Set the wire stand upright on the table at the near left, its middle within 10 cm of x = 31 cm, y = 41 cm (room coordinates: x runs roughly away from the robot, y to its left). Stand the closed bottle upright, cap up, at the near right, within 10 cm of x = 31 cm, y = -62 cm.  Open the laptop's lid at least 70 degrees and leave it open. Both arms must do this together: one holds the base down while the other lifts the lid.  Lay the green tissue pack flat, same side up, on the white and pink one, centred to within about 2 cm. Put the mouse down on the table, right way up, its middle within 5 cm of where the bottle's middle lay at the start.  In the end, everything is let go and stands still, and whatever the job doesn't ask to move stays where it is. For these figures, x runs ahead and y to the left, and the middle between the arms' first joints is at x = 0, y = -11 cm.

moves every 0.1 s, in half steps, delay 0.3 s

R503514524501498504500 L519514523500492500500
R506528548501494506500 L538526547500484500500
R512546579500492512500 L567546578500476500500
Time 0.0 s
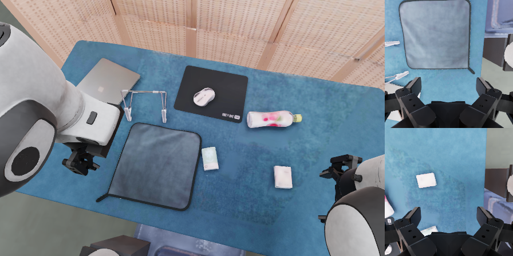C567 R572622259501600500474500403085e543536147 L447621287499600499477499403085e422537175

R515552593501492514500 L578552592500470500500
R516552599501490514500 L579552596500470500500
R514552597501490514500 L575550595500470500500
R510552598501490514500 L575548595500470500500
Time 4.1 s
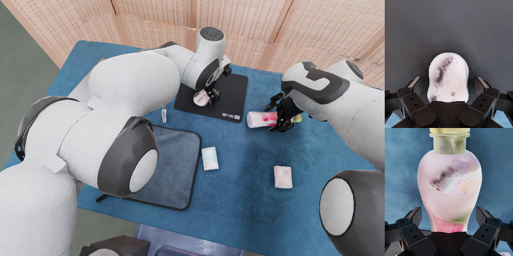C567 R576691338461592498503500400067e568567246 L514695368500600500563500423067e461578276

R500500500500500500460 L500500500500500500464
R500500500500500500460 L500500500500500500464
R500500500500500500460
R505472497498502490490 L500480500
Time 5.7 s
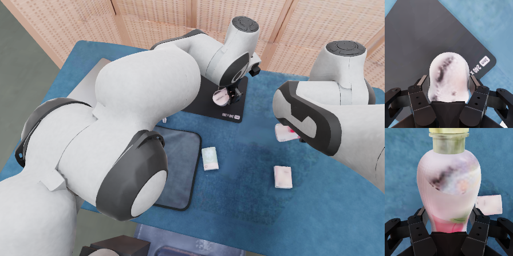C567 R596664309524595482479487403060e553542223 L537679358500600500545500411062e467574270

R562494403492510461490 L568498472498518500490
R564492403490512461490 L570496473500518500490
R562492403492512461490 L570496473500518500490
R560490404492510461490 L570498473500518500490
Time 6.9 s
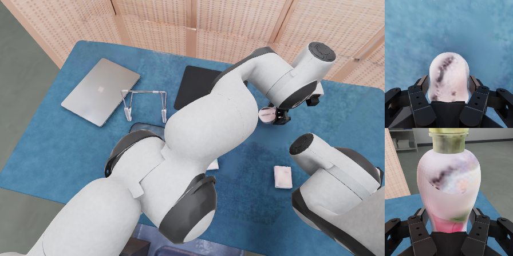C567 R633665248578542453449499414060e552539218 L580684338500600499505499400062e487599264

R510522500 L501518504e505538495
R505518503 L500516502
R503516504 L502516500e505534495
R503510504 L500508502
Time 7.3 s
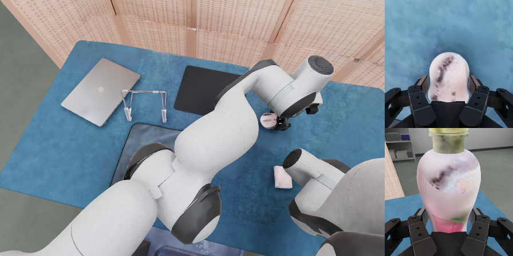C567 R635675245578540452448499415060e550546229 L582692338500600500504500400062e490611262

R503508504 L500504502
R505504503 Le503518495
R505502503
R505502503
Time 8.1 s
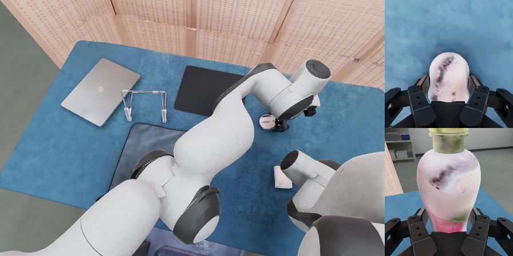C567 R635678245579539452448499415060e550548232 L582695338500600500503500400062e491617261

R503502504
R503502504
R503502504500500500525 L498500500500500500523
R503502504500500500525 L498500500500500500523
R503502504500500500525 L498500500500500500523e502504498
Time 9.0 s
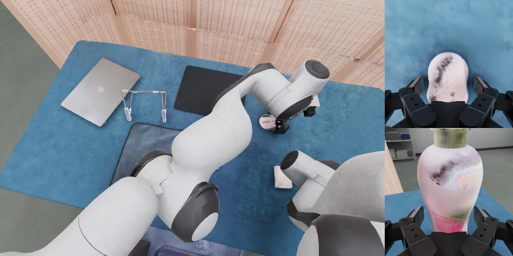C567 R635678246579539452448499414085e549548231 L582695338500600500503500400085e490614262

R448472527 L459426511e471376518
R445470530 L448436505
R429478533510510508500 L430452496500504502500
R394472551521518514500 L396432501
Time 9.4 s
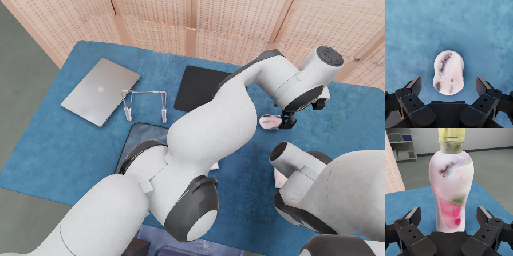C567 R623672253579539453449500414085e547545228 L579677340500600500504500400085e486598264

R389472548526522519500 L367436507498504500500
R401484537526524519500 L376458501498506498500
R401490537528524519500 L387468495500506500500
R394488540528522519500 L388458493500506500500
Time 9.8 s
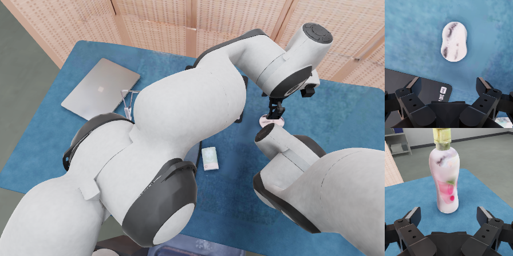C567 R605668262570552451439506421085e545541221 L559664342500600500503500400085e474573264

R392488541528522519500 L385450495500508500500
R396490540528522519500 L383454498500508500500
R398498542528524519500 L387460497500506502500
R396504542529524521500 L389460495500508502500
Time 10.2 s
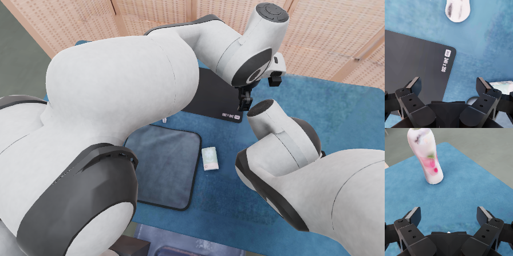C567 R583666271552572454425513435085e545538214 L534655344500600499501499400085e458555260

R396514542529522521500 L387466495500508502500
R396520540531522520500 L381474496500508502500
R398528538528522519500 L379490499500508502500
R398530538528522519500 L382498500500508502500
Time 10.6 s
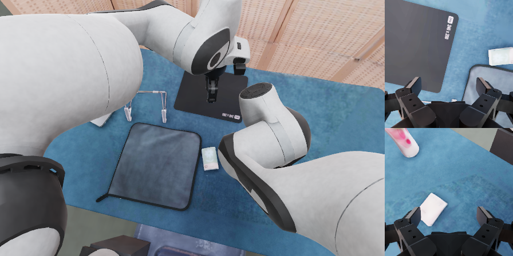C567 R561667281533587464413513452085e545536211 L508646346501600499499499400085e446544252

R398530542528524519500 L382506500500508502500
R398532542531524520500 L380506501500508502500
R408530538526520519500 L391506498501508504500
R417526534524518516500 L403504498499508504500
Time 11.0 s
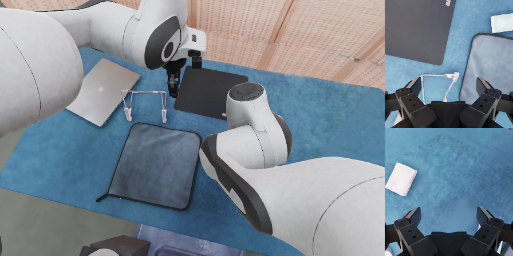C567 R538672290515597480405509471085e542536211 L481644348501600500497500400085e438539245

R438518525519514510500 L434506495499508504500
R453514520514510509500 L452506496498506502500
R481506506507504505500 L482506492498506502500
R496502503 L502506491499506504500
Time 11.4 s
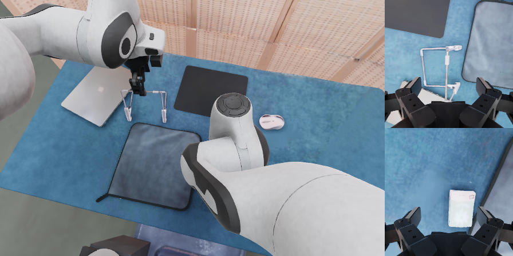C567 R521678297502600497401502485085e539538213 L458644350501600500495500400085e433536241

L512506491499506504500
L509506492499504504500
L505506493499504504500
L505506493499504504500
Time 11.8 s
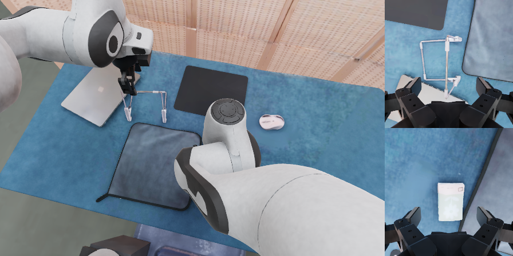C567 R518679298500600500401500487085e538538214 L456644350502600500494500400085e432536241

L505504495
hold
hold
hold
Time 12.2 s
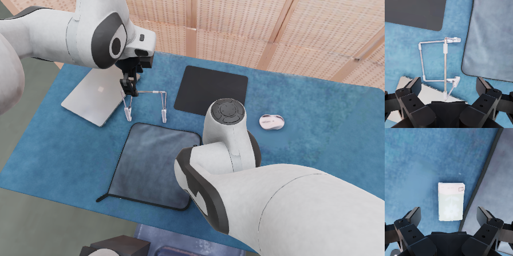C567 R518679298500600500401500487085e538538214 L456644349501600500493500400085e433536241

hold
hold
hold
hold
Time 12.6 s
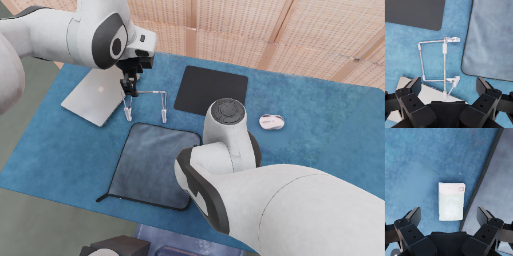C567 R518679298500600500401500487085e538538214 L456644349500600499493499400085e432536241

hold
R496524503 L497530507500504500460
R493548504500502500500 L495560515500508500460
R491568506 L497580515502506500460
R491566508 L496576511502502500467
R495540507 L498544502502500500478
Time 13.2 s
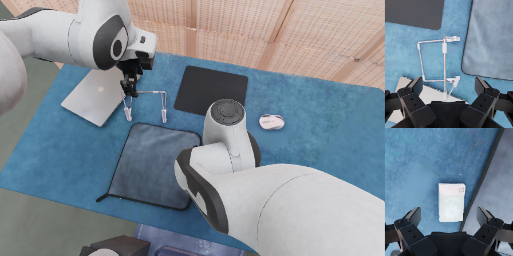C567 R518683298501600500401500488085e536540217 L456650350500600499490499401071e432538244

R499524506 L500522502500500500488
R498508502 L500504500
R496504503
R496502503
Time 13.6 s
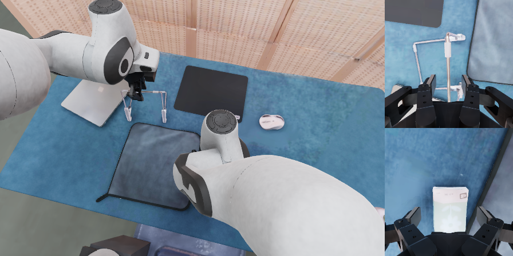C567 R517692299501600500401501488085e533545223 L456662351500600499489499401039e432541250

R498502502
hold
hold
hold
hold
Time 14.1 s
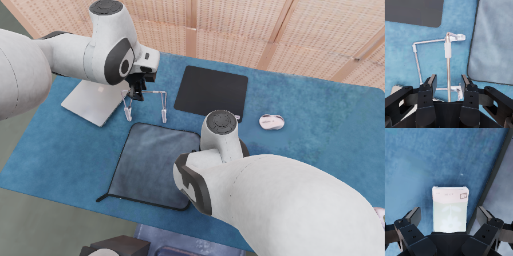C567 R517693299500600500401500488085e533545224 L456662351500600499489499401039e432541250

hold
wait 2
R500500500500500500460 L500500500500500500462
R500500500500500500460 L500500500500500500462
R500500500500500500460 L500500500500500500466
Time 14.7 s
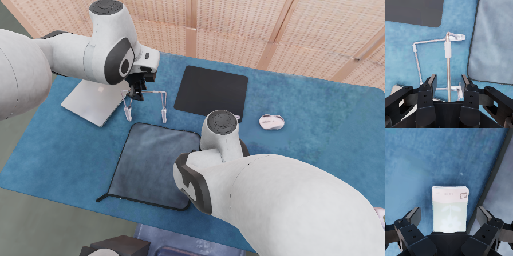C567 R517693299500600500401500488083e533545224 L455662351500600499489499401037e432541250

R500500500500500500460 L500500500500500500476
R500500500500500500460 L500500500500500500486
R500500500500500500461 L500500500500500500495
R500502500500500500470 L500500500500500500495
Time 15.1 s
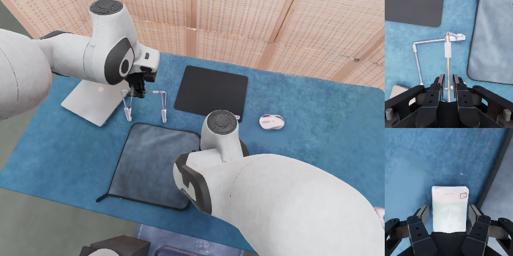C567 R517693299500600500401500488052e533545224 L455661351500600499489499401006e432541250

R500502498500500500470 L500500500500500500495
R500480498500500500470 L498470500
R502458498 L498440498
R519430494 L470418474
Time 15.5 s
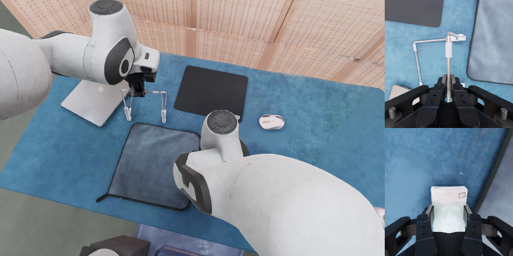C567 R517693299500600500401500488042e534544223 L455662351500600499489499401006e432540249

R536420488498502498490 L442424449
R563446481498506498490 L415466426500498500495
R575472478500510500490 L410496423
R585496476502510500490 L414510422502498498495
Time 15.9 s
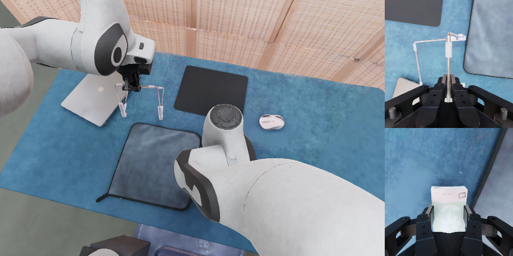C567 R522680298500600500401499489042e538540216 L447647345499600499490499401006e431536238

R583498477502508500490 L413504424
R581496477500506500490 L410498423
R583496479500506500490 L410500423500498500495
R583496479502508500490 L413502424
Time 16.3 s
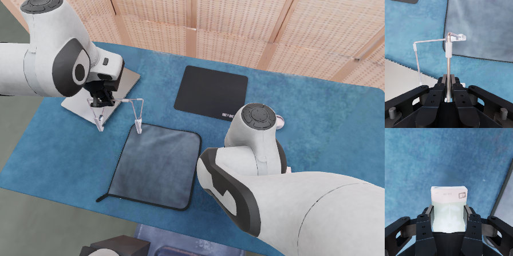C567 R537678294499600500400499496042e544536211 L430647330500600499491499400006e430531224

R581496477502508500490 L411502425
R579498477500506498490 L410500423
R581496479500506498490 L408500423502498502495
R581496479500508500490 L409500425
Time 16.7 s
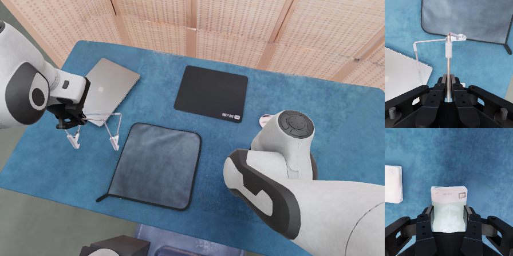C567 R555678290499600500400499502042e549535208 L411647314500600499492499400006e430529211

R581496475500508500490 L408502423
R579506477500508500490 L413516426
R576514480502508500490 L416530430500498500495
R551532487 L446552458
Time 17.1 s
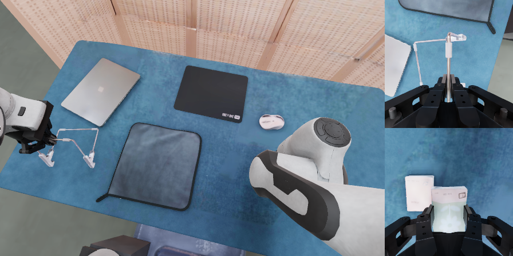C567 R572678285500600499400500508042e553534207 L392648298500600500494500400006e430529201

R525544493 L474564481
R500538500 L496550503
R499524504 L496528503
R501508504 L496506503
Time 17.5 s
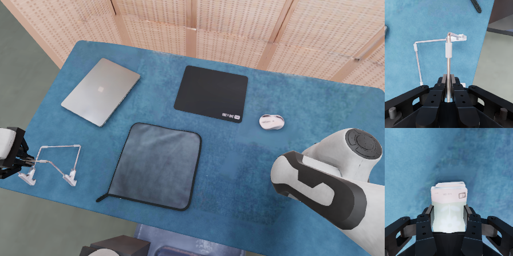C567 R584684281500600500401500512042e555536210 L380657287501600500495500400006e429530200

R502506502 L498506500
R498504502 L498506502
L498504502
hold
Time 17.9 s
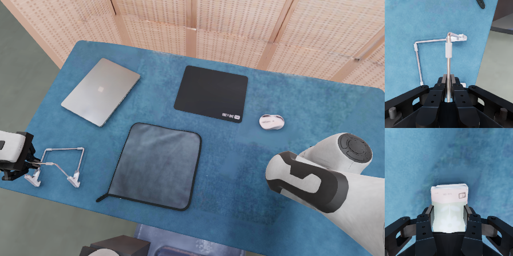C567 R584688282500600500401500511042e555538215 L380661287500600500494500400006e427529204

hold
hold
R500498500500500500532 L498500500500500500538
R500498500500500500532 L498500500500500500538
R500498500500500500532 L498500500500500500535
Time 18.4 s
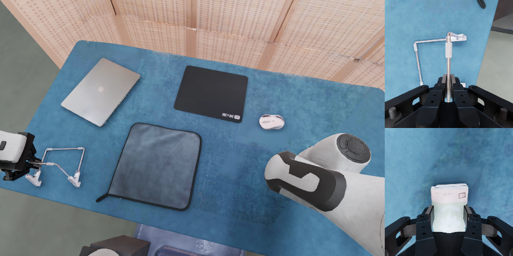C567 R584688282500600500401500511042e555538215 L380662287500600500494500400006e426529205

R500500500498500500525 L500502500500500500525
R500466500498500500515 L500486500500500500516
R500432500500500500506 L500468500500500500506
R476400503504488499500 L500444498
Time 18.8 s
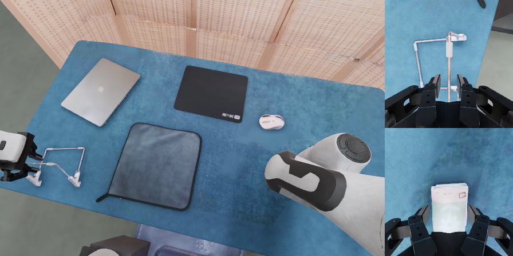C567 R584688282500600500401500511072e555536211 L380661288500600500495500400040e427529203

R452400504506478499500 L502434498
R415432514511460496500 L502438510
R394458520515446493500 L503446524
R382476522517444492500 L502474547498494500500
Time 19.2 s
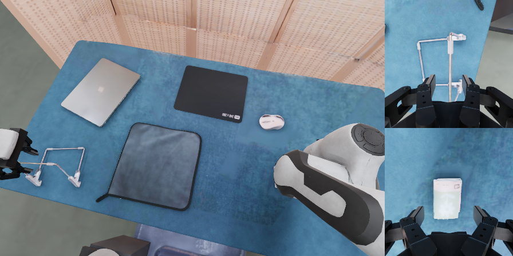C567 R579670284500600503400500503075e556532200 L379652288501600500494500400043e428530200

R386472524519442494500 L502496559498492500500
R392472529520442496500 L501516565498494500500
R390478529517444494500 L501514565500494500500
R387494534517444494500 L499508562500492500500
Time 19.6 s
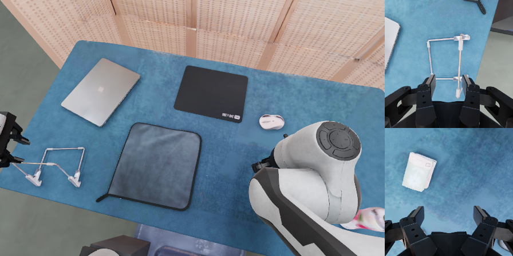C567 R555662289501599516408507461075e555530190 L379646296500600500497500400043e428530201

R386502540517442494500 L499508562500492500500
R391512543517442494500 L501512565500494500500
R387516546517444494500 L501512565500494500500
R385516548518444496500 L501510563500494500500
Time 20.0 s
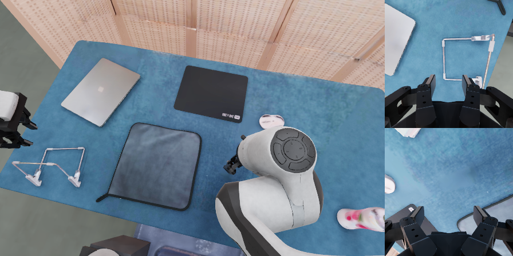C567 R531659296496596528435519427075e551530192 L379648309500600500502500400043e424530214

R387516548518442496500 L501508563500494500500
R387514548517442494500 L501510563500494498500
R387514546517442494500 L499512564500492498500
R389516548515444495500 L499510564500492500500
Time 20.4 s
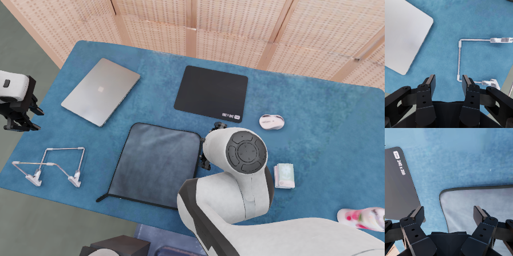C567 R507662305485592536473532409075e542534203 L379651323499600500506500400043e421532227

R390516550516444497500 L503508563500494500500
R386514550518442496500 L502508561498494500500
R385514548518442496500 L499510562498494498500
R387516546517444494500 L499510564500494498500
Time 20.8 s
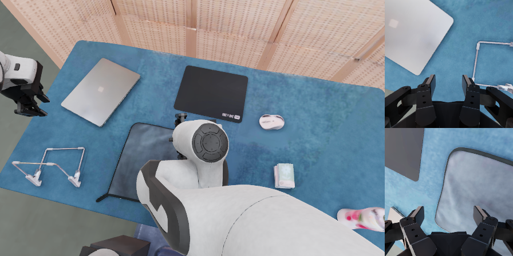C567 R482665314473588538516543411075e535540216 L379654336499600500511500401043e419536238

R385516546517442494500 L501508565500494498500
R394514542515446495500 L502508557500494500500
R407512542514452497500 L501506553500494500500
R431510531510464498500 L502506538
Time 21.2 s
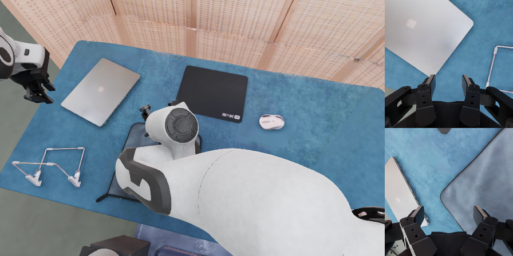C567 R457668323460585535554553434075e533550230 L379656349500600500515500401043e417541248

R445508522506474499500 L502502528498496498500
R477504509504488497500 L500500512
R493500504 L501496504
hold
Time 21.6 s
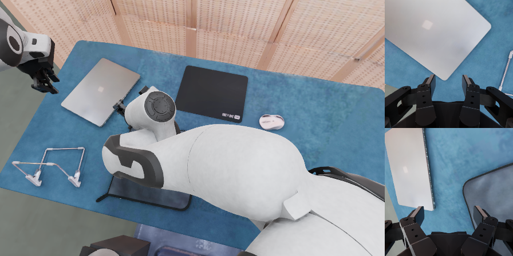C567 R442670330452583529570556456075e532559239 L379658358500600500518500402043e416545255

L502496498
L502496498
L502496498
hold
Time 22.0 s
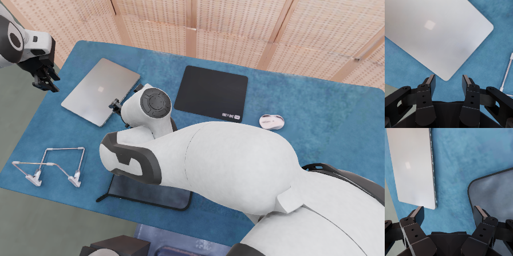C567 R441670331452583529571556457075e531561240 L379658359500600499519499402043e416546256

hold
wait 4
R492512512500498500460 L492522502500500500460
R483524524500496500460 L482542504500502500460
R468540541498496500460 L469570508502504502462
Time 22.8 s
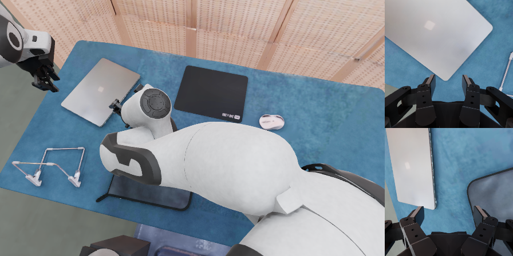C567 R441670331453583529571555457075e530562241 L379657359500600499519499402043e415547257

R460548551498496500460 L464580512502504500472
R458548554500494500460 L466582513500502500482
R458548552500494500460 L468580513500502500492
R467540539500496500468 L482568512
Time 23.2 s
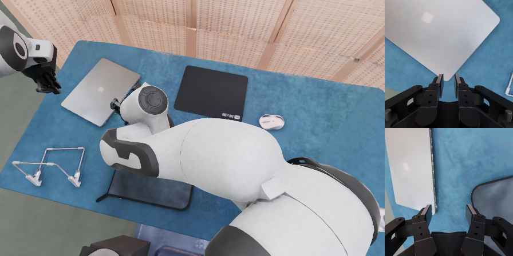C567 R436677337452583527572555458042e527570245 L374670359500600500517500401009e413551261

R472532530500496500478 L491556506
R477524519500498500488 L497538505
R483522518 L499528504
R488518513 L499520504
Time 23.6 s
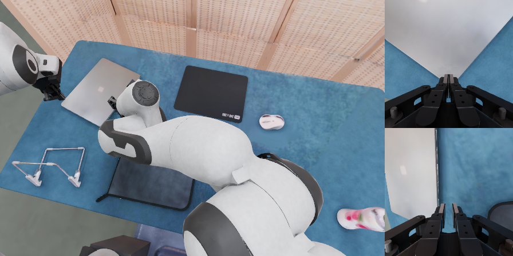C567 R429686345451583526574555461002e522583250 L370685360500600499517499401002e409559267

R491512508 L499516504
R495506505 L497512505
R495506505 L499510504
R497508505 L499508504
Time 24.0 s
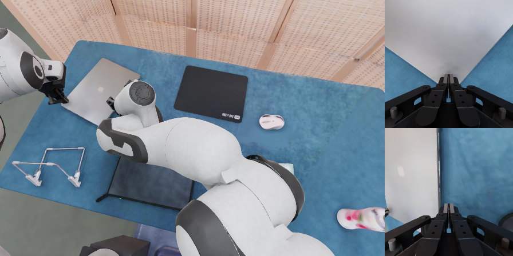C567 R426689347451583526574555461001e520588251 L370689360500600499517500401002e409561269

R497508505 L499508504
R497506505 L498510502
R495506503 L498512502
R496506503 L499512504
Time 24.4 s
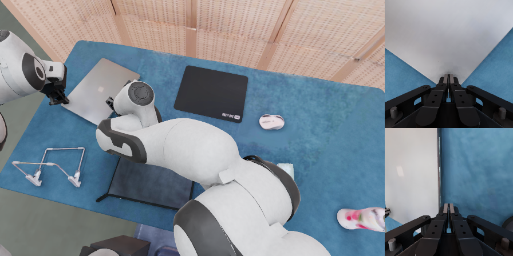C567 R425690347451583526574555461001e519590251 L369690360500600499517499401002e408562270

R498504502 L499512504
L499512504
L499512504
L499512504
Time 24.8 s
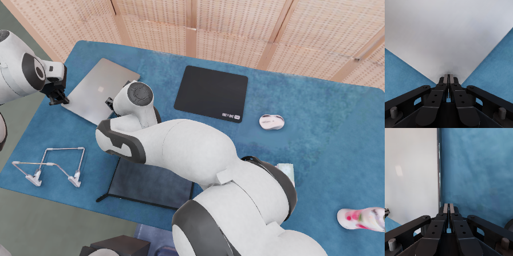C567 R424691348451583526574555461001e518591251 L369690360500600500517500401002e408562270

L499512504
L498512502
L499512504
L499512504
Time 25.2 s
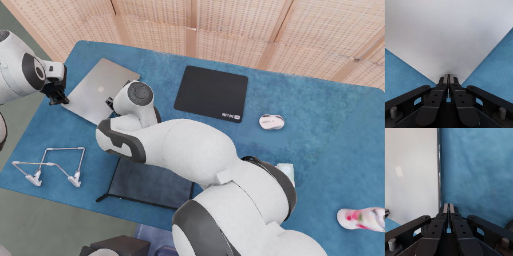C567 R424691348451583526574555461001e518591251 L369690360500600500517500401002e408562270

R498500500 L494500501502502498540
R496500503 L492488500501502496540
R495502503 L477490499504500491540
R495502503 L471492496506500491540
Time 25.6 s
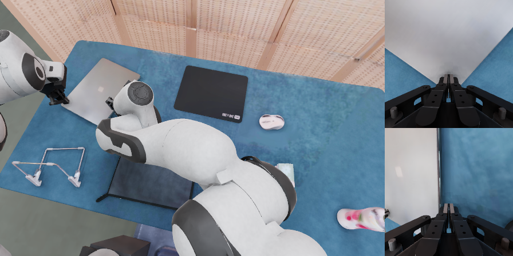C567 R424691348451583526574555461001e518592251 L369690360501600500516500401005e408562269

R494502501 L469510496503502487534
R494500501 L477520499501502485525
R496500501 L491516506502502489515
R496502503 L495514507502502498506
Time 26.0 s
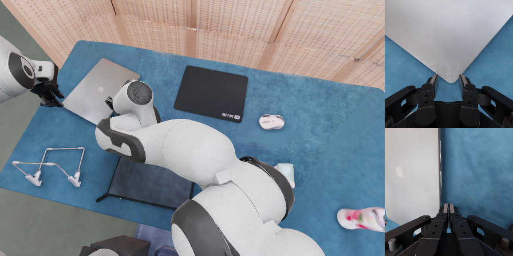C567 R423692348451583526574555461001e518593251 L364689359507600503516501401043e404562268

R498502502 L503514504
R496502503 L503516504
L503512504
R496502503 L509504504
